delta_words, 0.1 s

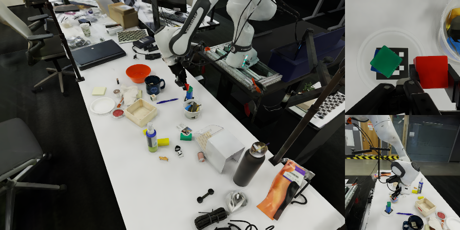R 74 717 907, 40 91 -12, -27 0 -96, 29. Camera 848, 0 73 69, 100 0 0

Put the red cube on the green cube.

R right 21 up 10 away 32 tipaway 1 ccw 1 tipleft 1 close 29
